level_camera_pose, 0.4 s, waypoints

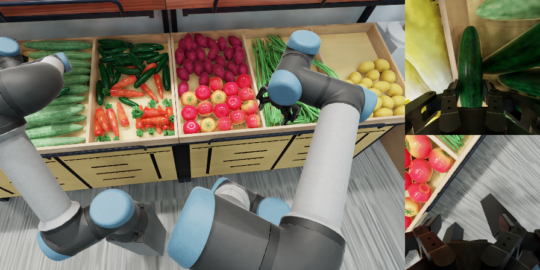R 258 645 481, 0 100 -4, 72 -2 -70, 85. L -856 805 748, -55 83 11, 83 55 4, 34. Camera 1539, 2 85 53, 100 -2 0
R565661370500600496572498430085 L286701437445583511583555504034

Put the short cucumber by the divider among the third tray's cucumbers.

L286693436444581519583555510016
